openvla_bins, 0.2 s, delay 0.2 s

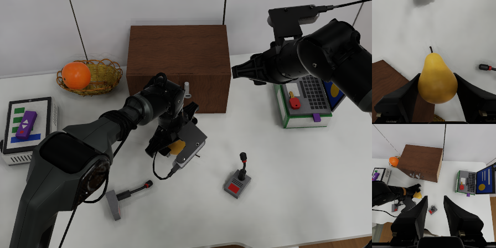R 146 -101 736, -21 2 98, 96 -16 21, 35. L -24 45 954, 8 46 88, -67 68 -30, 69. Camera 869, 0 -56 -83

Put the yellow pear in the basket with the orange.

98 131 158 122 132 124 86 97 126 125 121 105 70 157
